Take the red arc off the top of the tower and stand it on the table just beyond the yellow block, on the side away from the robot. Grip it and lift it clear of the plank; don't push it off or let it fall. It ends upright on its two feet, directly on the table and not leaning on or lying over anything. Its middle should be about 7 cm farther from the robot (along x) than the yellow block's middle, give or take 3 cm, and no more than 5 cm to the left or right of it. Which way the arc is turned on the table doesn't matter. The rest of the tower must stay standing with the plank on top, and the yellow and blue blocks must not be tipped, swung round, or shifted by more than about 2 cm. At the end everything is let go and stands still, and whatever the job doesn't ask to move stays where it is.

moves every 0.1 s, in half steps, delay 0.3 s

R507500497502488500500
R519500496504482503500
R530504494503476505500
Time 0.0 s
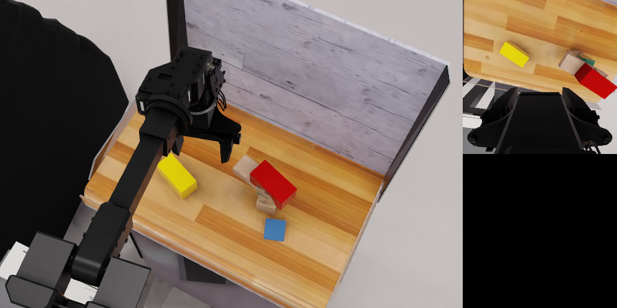C565 R493677335502599485403505523056

R535504491503472505500
R548504485505472503500
R557504481505472503500
R561504480504474503500
R561504480505474503500
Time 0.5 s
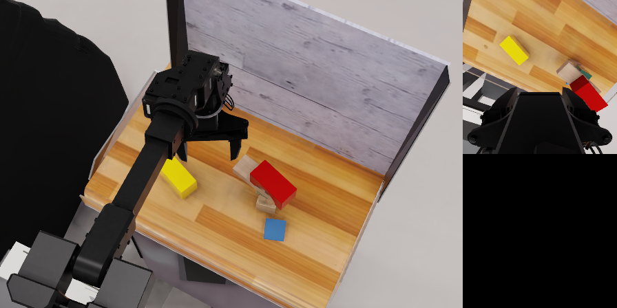C565 R496678335502599488400502496056

R559508479505474503500
R557514481503478505500
R540510483501490504500
R533510486501488504500
R533516490503480505500
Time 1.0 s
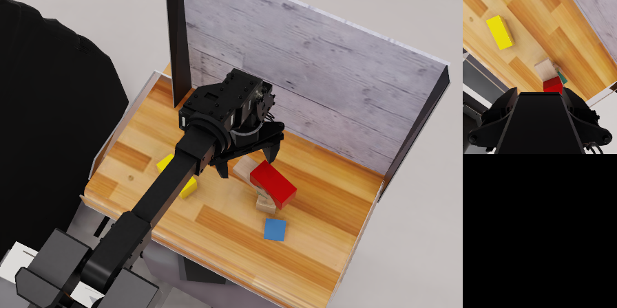C565 R509679331504600495407502462056

R529516489501488504500
R523518488501488506500
R518518491501484506500
R516520491501486506500
R511518494503484507500
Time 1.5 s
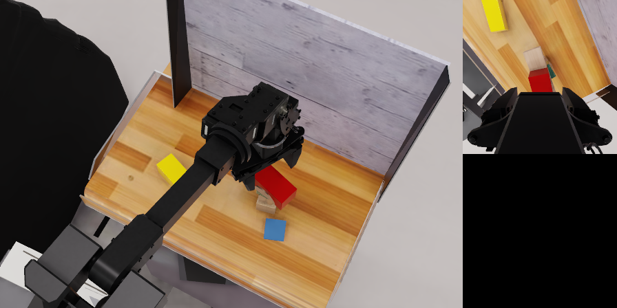C565 R514681330505600496415502448056

R507516493503482507500
R505506497503490505500
R502496498504500503500
R504496499
R504498499
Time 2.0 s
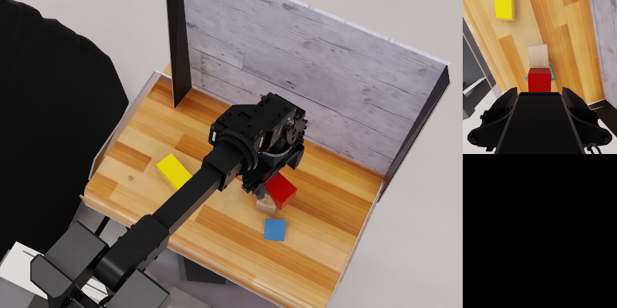C565 R515684329503600498427501432056

hold
R504500499
R506500499
R504500499
R504500499
R505500497
R505500497
R504500499
